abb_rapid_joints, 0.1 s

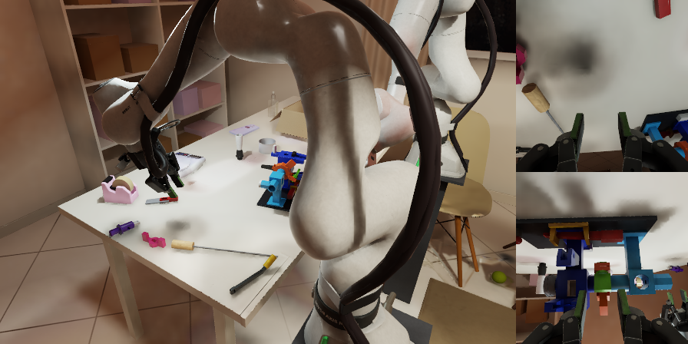R joints 51 16 22 -133 -97 132 -40, 286 33 129, 78 20 -59, -25 97 -1, 34. L joints -24 27 23 -105 -29 112 -2, 564 377 132, -27 -28 -92, 33 -92 19, 38. Camera -104 936 642, 49 -73 -48, -83 -55 -1
T_ROB_R: MoveAbsJ [51.3,16.4,22.0,-133.4,-97.1,131.6,-39.5], vmax, fine, tool0;
T_ROB_R: g_MoveTo 33.7;
T_ROB_L: MoveAbsJ [-23.8,27.0,22.5,-105.3,-29.0,111.5,-2.5], vmax, fine, tool0;
T_ROB_L: g_MoveTo 37.7;

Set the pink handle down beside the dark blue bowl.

T_ROB_R: g_MoveTo 33.0;
T_ROB_L: MoveAbsJ [-26.0,22.4,24.4,-115.6,-24.7,123.2,1.9], vmax, fine, tool0;
T_ROB_L: g_MoveTo 38.1;
